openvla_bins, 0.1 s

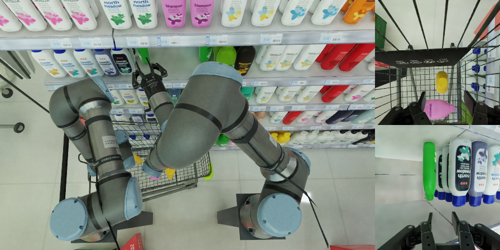R -173 -238 909, -42 -84 35, -91 40 -13, 39. L -378 171 1448, -14 37 92, -9 -93 36, 72. Camera 948, -1 -37 -93

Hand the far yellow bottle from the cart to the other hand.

128 131 127 128 128 128 113 128 128 128 128 128 128 211
